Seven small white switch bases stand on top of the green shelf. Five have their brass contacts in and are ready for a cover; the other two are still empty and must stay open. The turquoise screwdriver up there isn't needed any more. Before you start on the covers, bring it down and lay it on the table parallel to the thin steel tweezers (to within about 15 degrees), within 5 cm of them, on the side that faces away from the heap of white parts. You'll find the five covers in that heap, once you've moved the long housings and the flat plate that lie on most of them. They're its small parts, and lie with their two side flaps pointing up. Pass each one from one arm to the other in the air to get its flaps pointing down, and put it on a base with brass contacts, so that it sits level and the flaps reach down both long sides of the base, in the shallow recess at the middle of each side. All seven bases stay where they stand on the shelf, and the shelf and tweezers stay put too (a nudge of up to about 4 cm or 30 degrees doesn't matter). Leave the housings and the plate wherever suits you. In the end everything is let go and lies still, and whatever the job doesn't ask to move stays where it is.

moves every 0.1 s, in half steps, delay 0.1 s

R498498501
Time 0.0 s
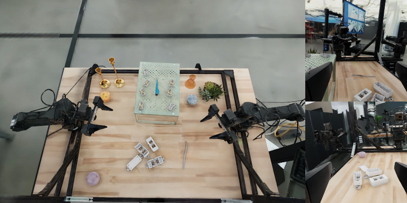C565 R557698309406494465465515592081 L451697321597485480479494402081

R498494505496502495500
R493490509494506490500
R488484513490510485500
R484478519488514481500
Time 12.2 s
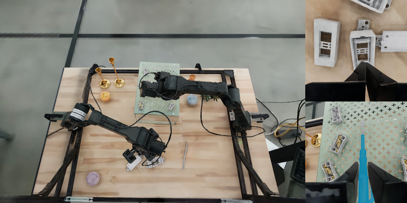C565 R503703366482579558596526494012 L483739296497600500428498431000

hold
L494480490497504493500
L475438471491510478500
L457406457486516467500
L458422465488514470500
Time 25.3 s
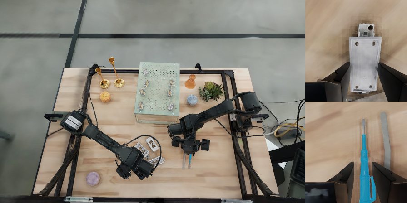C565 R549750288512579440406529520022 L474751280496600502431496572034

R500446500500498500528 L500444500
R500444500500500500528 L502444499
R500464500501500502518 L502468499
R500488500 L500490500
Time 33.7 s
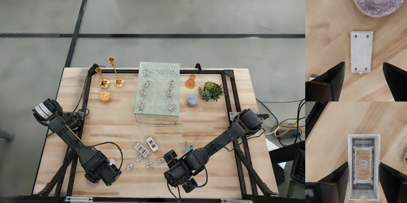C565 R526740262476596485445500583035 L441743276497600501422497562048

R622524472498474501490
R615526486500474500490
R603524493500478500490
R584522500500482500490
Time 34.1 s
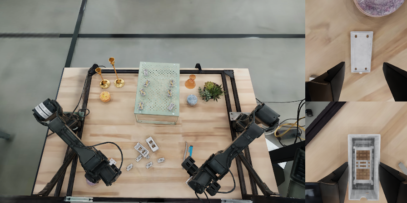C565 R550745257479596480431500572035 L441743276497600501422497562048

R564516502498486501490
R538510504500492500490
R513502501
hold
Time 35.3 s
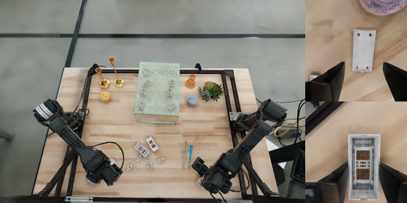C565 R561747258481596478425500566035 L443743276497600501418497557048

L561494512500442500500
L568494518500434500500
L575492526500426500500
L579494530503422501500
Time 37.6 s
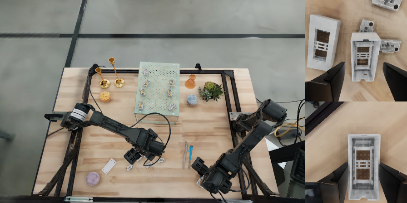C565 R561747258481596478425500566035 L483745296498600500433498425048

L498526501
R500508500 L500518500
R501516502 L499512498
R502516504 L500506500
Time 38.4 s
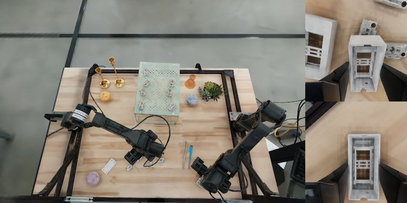C565 R561750258481596478425500566035 L482749296498600500433499426036

R500500500498498501514 L498502501501500502466
R501498502500500500513 L500500500500500500466
R500494500 L500500500500500500466
R500476500 L500478500
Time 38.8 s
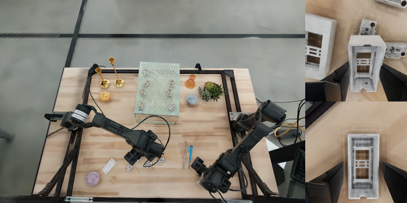C565 R561750258480596478425500566048 L482749296498600500433499426035

R500460500 L500458500
R499446498 L500446500
R499444498 L500446500
R499466498 L500466500
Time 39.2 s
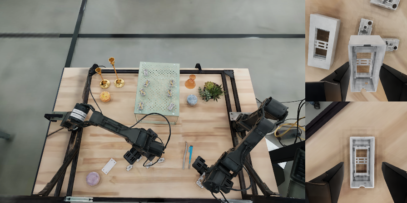C565 R561742258480596478425500566048 L482742296498600500433499425035

R500490500 L500488500
hold
hold
hold
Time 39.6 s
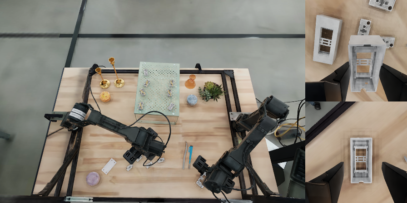C565 R561739258480596478425500566048 L483739296498600500433499425035

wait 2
L491502499
L468508496502496506490
L437516493505490511490
L404524492509486516490
L384530497509484518490
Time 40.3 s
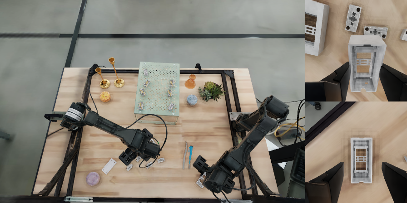C565 R561739258480595478425500566048 L474741295493600503437498423035

L377532505511484517490
L380530512513484516490
L392524516514484514490
L412520516511488511490
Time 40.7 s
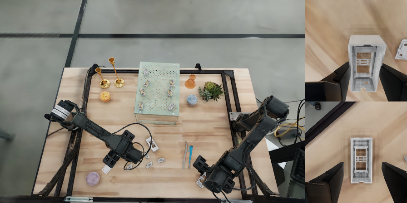C565 R561739258480595478425500566048 L450746296481598510446498416035

L445512514507492506490
L478504505
L496500500
hold
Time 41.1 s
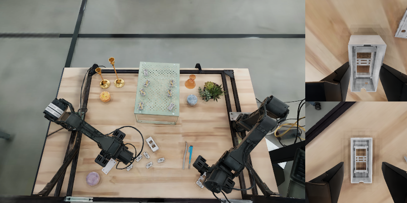C565 R561739258480595478425500566048 L440748298477597513450500414035

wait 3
L500506500
L502514499
L500516500
L502514499
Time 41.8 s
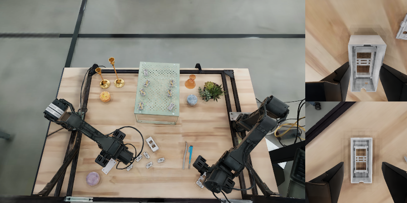C565 R561739258480595478425500566048 L440750298478597513450500414035

L502506499
hold
L497500499500500500515
L498502501500500500514
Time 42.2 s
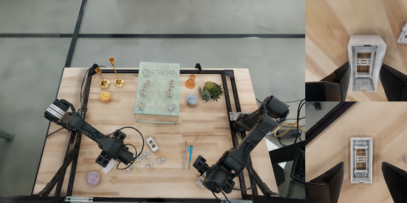C565 R561739258480595478425500566048 L440751298478597513450500414035

L500498500500500500513
L500496500
L499476498
L500458500
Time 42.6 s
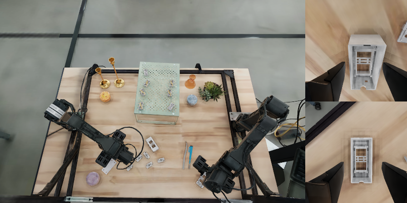C565 R561739258480595478425500566048 L440750298478597513450500414048

L502446499
L500444500
L499466498
L499488498
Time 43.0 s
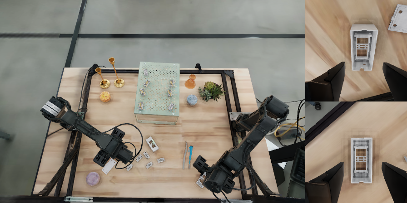C565 R561739258480595478425500566048 L440740298478597513450500413048

hold
hold
hold
hold
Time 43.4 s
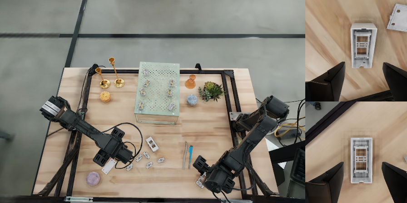C565 R561739258480595478425500566048 L441740298478597513450500413048

L517504489497506497500
L557512455489522489500
L601520418481540480500
L623526394477552475500
L614526398479548476500
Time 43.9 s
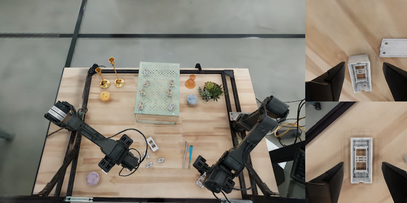C565 R561739258480595478425500566048 L454743287488599507435498424048

L577518428486534482500
L532508468494514491500
L507502495
hold
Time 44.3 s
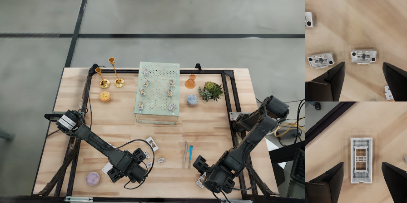C565 R561739258480595478425500566048 L467747275499600500421499439048

hold
hold
hold
L503504497500498500500
L503508497500496500500
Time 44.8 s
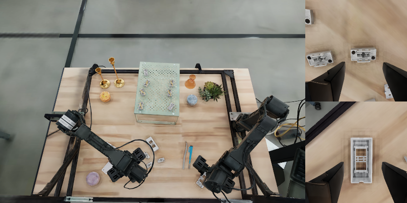C565 R561739258480595478425500566048 L467747276498600501421499438048

L504510494
L502510495500496500500
L503510497
L503510497
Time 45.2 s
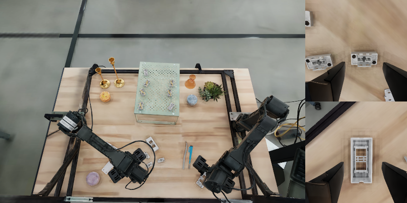C565 R561739258480595478425500566048 L467749275498600500423499436048

L500510496500498500500
L501510497
L500510500
L500510500
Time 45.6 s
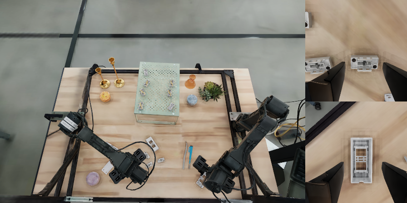C565 R561739258480595478425500566048 L467750274499600500424499435048

L500510500
L500510500
L499510498
L499508498
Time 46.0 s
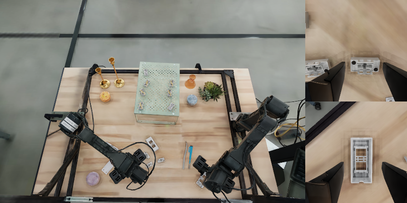C565 R561739258480595478425500566048 L467752274498600500424499435048

L500506500
L498504501
hold
L500502500500500500460
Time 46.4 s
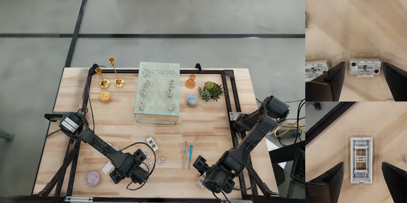C565 R561739258480595478425500566048 L467753274498600501424499435048

L500502500500500500460
L502500499500500500464
L500500500500500500465
L499500498500500500465
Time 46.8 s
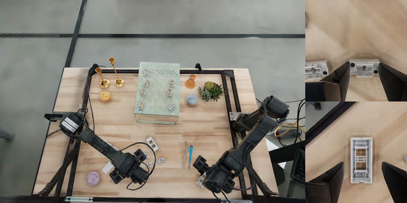C565 R561739258480595478425500566048 L467753274498600500424499435036

L497500499500500500465
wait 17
R500490500 L500482500
R502480499 L500462500
R497468499 L503442501500502494490
R497462499 L502434499498502486490
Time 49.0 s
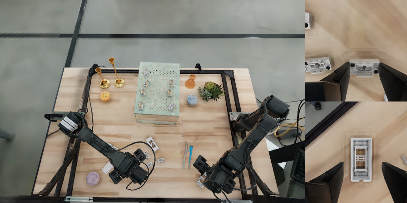C565 R561737258480596478425500566048 L467748274499600500424499435036

R482456525506496504500 L527438519495504478490
R463450547511490511500 L549448536495504472490
R455450559518484517483 L560454547494504468490
R455452559521480520483 L557454544494504468490
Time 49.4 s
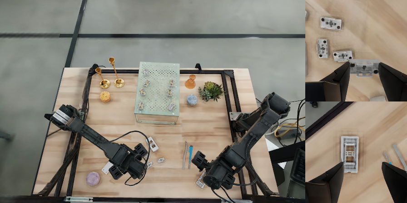C565 R557728264478596482422494562046 L474737279515599497423510437036

R456454557524478521488 L556454542494504470490
R455454555524476523500 L556456542494504470490
R457454554524476523500 L553456541495504467490
R459456553524478521500 L553456541495504467490
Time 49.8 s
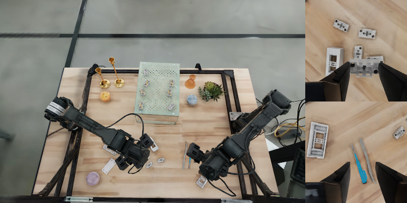C565 R548719275466594492415473546032 L485728287535593492425523438036

R461456553524478521500 L552456537494504470490
R461458553526478522500 L550458538494506470490
R462458550524478523500 L548460539494506470490
R463460547524478521500 L547460537494504468490
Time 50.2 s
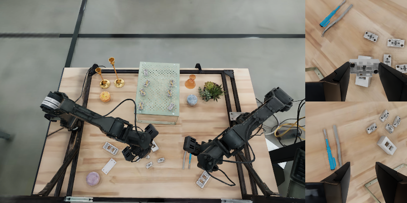C565 R541711285454589501415455526032 L496720295554583487429536439036

R464462545524478521500 L545462531494504468490
R464462545524476523500 L546462533494504468490
R474476537524478523500 L534470525494506470490
R480490525524478521500 L525480518496506469490
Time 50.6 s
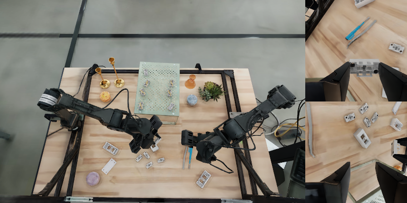C565 R534705294440580506420440504032 L505713301570569482437548439036

R484498519525478520500 L519484514494504470490
R482496520524478521500 L520484513494504468490
R491496515514488514500 L513488510496502480490
R492496512513488512500 L512490508497502482490
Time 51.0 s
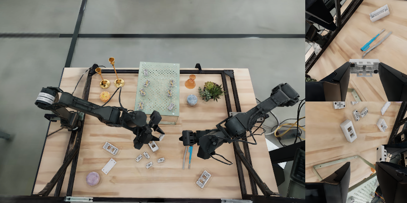C565 R531704298429570509430431483032 L510710304582552477446558439036

R488496513517486515500 L515486509495504478490
R489498515516486513500 L512488508496504480490
R490496513513486512500 L512492508498502484490
R491498515514488514500 L512494508498502484490
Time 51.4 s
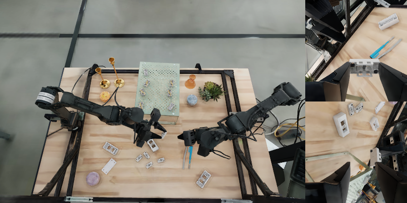C565 R529704301423563508438428470032 L512708306588541474453563438036

R490496513514486514500 L513492510497502482490
R493496509510492509500 L507494508497502488490
R491490510513488512500 L510492509497502482490
R488486513520482518500 L513484512496504474490
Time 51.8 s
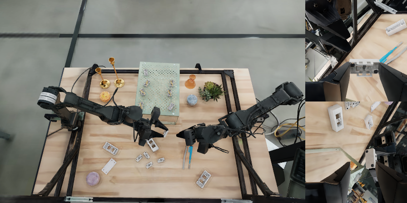C565 R527704303418556507446426459032 L514706307591530472459566437036

R485482517526476522500 L516482513494506468490
R487484516524476521500 L515482511494504468490
R490486513520482518500 L513488510496504474490
R492486512517486515500 L511488511496502480490
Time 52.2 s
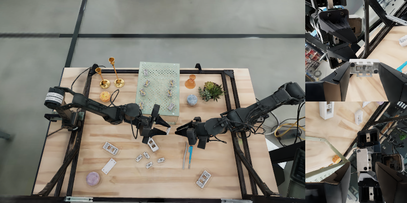C565 R524701307410544502464428441032 L518703309595510469471571436036

R496492506509492507500 L507496506498502490490
R497498503
hold
hold
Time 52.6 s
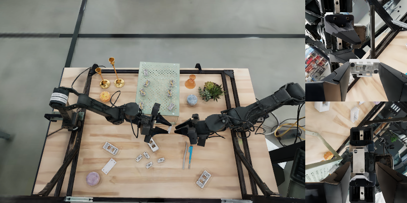C565 R524700308408540499470430435032 L519701310595503468476572435036

hold
R501496502
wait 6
R496502502
R493504503501500502500
R488508507502500504500
R482510509502500506500
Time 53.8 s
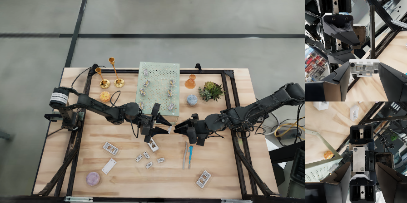C565 R523700309408539500471429436032 L519702310595503468476572435036

R480510508
R480510504
R483510500
R486506502
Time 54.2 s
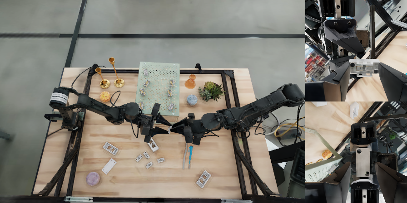C565 R519702310407537500472430435032 L519702310595503468476572435036

R491504499
R496502500
hold
hold
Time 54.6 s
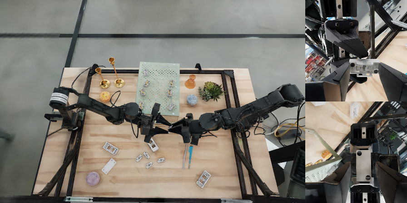C565 R517702310407537500472429435032 L519702310595503468476572435036

R499502498500498500469
R499500498500498500469
R500502500500500500480
R501500502500500500480
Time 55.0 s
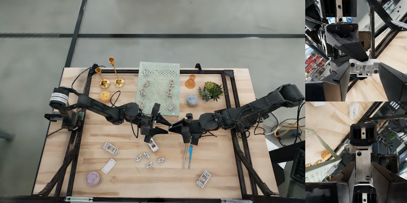C565 R517702310407537500472429435020 L519702310595503468475572435036

R500502500500500500480 L500500500500500500514
L500498500500500500513
L500500500500500500512
hold
